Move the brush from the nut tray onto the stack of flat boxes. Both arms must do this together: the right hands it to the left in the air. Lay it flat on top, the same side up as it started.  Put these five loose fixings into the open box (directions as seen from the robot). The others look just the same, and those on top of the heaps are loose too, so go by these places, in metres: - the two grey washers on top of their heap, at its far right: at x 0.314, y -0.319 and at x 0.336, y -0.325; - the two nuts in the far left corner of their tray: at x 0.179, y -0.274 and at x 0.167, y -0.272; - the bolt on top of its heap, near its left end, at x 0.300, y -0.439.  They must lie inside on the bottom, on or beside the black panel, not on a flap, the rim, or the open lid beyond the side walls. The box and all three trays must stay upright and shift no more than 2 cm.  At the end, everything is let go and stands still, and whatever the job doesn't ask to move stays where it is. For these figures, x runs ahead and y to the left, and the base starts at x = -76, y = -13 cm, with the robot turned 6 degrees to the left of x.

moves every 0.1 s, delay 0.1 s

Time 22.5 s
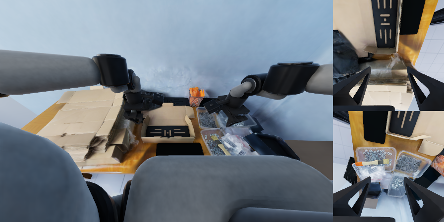C546 R562587315502600501476500597079e611505247 L468583321500600502500502400089e418507256

R511503493504473498492
R510501496505472498495
R508507490502473499491
R508507490502473500494
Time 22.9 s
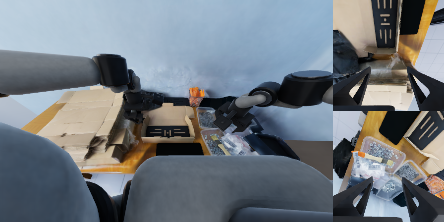C546 R565590309503600503438499579068e610504238 L468583321500600502500502400089e418507256

R508507491502473500492
R508508490501473500495
R507509489501473500492
R507510488501473500495
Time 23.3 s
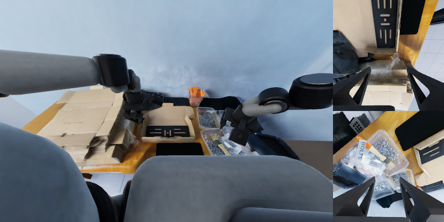C546 R568592305502600506412499547058e610504234 L468583321500600502500502400089e418507256

R507510487501472500491
R507510487500472500494
R507512486500472500489
R506514485500472500493
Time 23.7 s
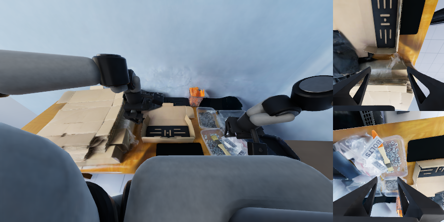C546 R571596300500600509400500508046e610505234 L468583321500600502500502400089e418507256

R505521483500479500492
R504525484500485500500
R499523487499493501500
R498519495
